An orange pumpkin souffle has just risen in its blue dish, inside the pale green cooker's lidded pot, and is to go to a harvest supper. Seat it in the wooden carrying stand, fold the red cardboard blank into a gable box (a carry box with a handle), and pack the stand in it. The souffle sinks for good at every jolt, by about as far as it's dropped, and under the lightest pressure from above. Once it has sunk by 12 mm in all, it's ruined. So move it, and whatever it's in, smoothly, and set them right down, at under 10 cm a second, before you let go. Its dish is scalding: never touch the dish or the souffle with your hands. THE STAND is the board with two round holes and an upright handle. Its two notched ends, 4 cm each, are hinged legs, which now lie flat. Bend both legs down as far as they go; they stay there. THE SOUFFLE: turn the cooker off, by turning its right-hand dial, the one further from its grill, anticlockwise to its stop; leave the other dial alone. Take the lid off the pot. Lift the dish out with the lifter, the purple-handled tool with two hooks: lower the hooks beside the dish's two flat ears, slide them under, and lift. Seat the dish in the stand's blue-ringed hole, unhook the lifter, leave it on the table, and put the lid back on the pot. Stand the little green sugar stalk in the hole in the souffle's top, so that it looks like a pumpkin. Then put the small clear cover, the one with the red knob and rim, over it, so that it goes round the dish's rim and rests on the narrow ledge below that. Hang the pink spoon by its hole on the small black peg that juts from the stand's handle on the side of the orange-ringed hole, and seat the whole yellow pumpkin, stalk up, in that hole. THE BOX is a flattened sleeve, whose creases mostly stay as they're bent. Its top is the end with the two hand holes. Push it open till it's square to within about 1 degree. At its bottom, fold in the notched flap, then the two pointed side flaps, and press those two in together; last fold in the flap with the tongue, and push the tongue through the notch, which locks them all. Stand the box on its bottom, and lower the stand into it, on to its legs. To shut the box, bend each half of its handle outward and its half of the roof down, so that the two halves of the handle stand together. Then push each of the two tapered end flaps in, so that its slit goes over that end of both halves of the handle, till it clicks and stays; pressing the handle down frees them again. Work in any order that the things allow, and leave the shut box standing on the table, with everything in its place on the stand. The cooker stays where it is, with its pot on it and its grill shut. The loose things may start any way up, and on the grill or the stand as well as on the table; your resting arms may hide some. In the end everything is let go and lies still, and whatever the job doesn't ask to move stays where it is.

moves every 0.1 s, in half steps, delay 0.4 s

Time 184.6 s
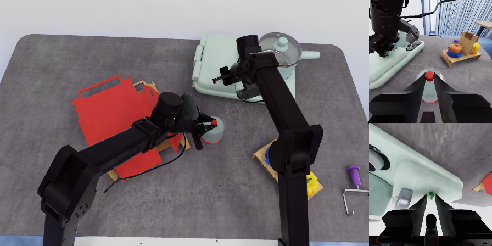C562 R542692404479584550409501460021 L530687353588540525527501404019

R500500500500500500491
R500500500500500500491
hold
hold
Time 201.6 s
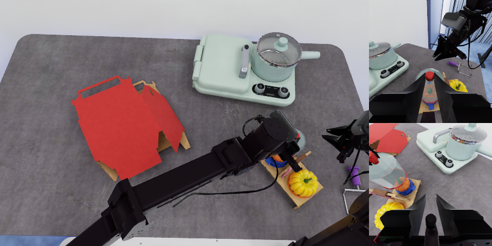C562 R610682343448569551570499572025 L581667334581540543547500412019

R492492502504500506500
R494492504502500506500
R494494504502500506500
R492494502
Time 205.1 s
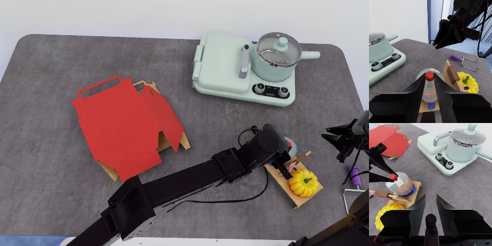C562 R609681344446567552569500572025 L581682334581540543547501412019

hold
hold
hold
hold
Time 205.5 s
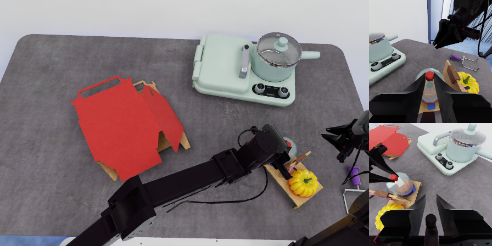C562 R609681344446567552569500572025 L581682334581539544547501412019

hold
hold
R500500500500500500474 L498502500500500500518
R500500500500500500474 L498502500500500500518
R500500500500500500489 L498502500498500502514
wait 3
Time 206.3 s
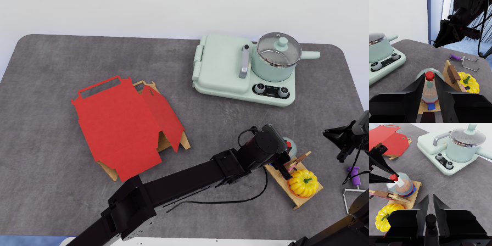C562 R609681344446567552569500572006 L581683334581539544547501412028

hold
hold
hold
hold
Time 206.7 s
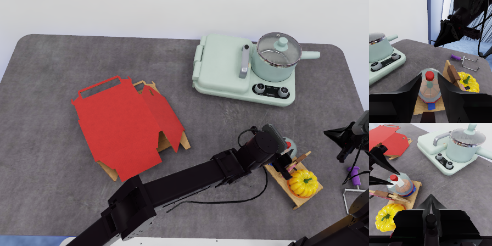C562 R609681344446567552569500572000 L581683334581539544547501412036

hold
L484486491
L467474482
L449462477
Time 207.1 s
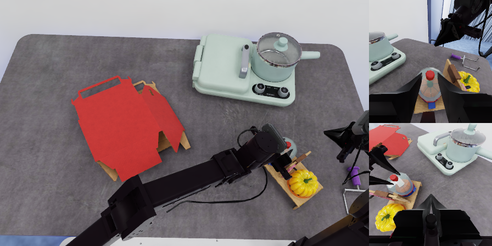C562 R609681344446567552569500572000 L581683334581540544547500412036

L441454479500500500500
L445458483
L438476491498502506500
L430494494493502512500
L424500498493502516500
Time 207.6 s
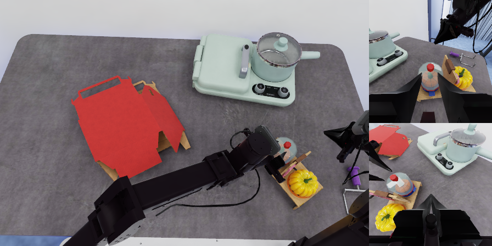C562 R609681344446567552569500572000 L573680331580542543548500412036

R486494505502496498500 L424498496493502516500
R472488509504490498500 L424498494493502514500
R465484510506488496500 L424500494491502514500
R451476513510482497500 L424500494491502514500
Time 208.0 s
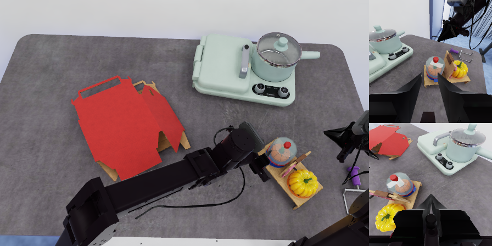C562 R609681344446567552569500572000 L563676330578546543548500412036

R441472517512478495500 L422500494493504516500
R435472517512478495500 L424500492493504516500
R433472519512476495500 L424502494493504516500
R433472521514476495500 L424504492491502516500
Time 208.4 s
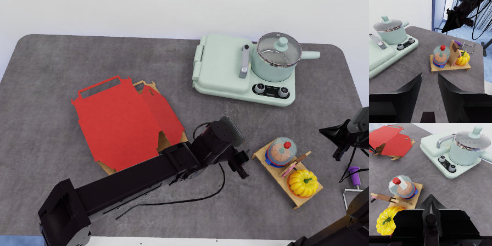C562 R604680345444566550565499576000 L546676330572556540549500413036

R433472521514476495500 L422502492491502514500
R433474523514476495500 L422502492491504514500
R431478522514474495500 L422504492493504514500
R431480522514474493500 L424506490493504516500
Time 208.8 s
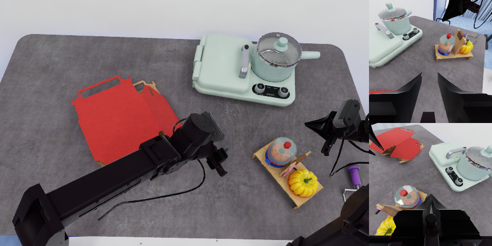C562 R592676348438565545554493584000 L531676330566565537549500413036

R431486522516474495500 L424506490491504516500
R433494523514476495500 L424504492491504514500
R433498523514476495500 L422506490491504514500
R433502525514476495500 L424508490491504514500
